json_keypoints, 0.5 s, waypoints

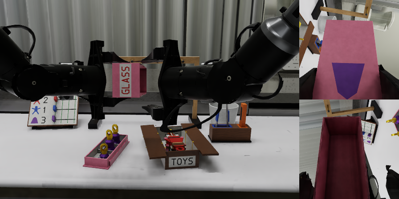R 289 -41 213, 76 63 -15, -20 0 -98, 88. L 322 15 212, 75 -65 -14, 19 1 98, 65. Camera -271 -71 323, 97 5 -25, 5 -100 0
{"right": {"points": [197.8, -116.3, 231.9, 299.6, -40.4, 266.2, 278.5, -40.8, 160.6]}, "left": {"points": [232.5, 92.4, 228.2, 330.4, 15.0, 253.6, 314.3, 14.1, 169.9]}}

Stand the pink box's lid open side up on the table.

{"right": {"points": [219.6, -95.1, 229.9, 322.3, -21.9, 267.5, 303.5, -20.6, 161.1]}, "left": {"points": [232.4, 92.3, 228.2, 329.9, 14.9, 251.5, 314.7, 14.1, 172.0]}}
